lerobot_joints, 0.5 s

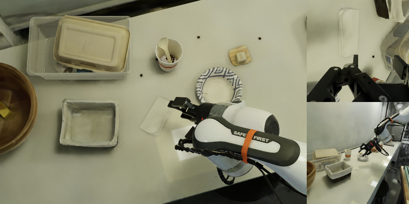R joints -94 44 76 -152 20 184 -2, 518 -42 134, 52 45 -72, 55 47 69, 61. Camera 257 140 1356, 24 -10 -96, -37 -93 0
{"j1.pos": -94.4, "j2.pos": 44.0, "j3.pos": 75.9, "j4.pos": -151.6, "j5.pos": 20.1, "j6.pos": 183.6, "j7.pos": -2.4, "grip.pos": 69}

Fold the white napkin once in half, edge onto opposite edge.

{"done": true}
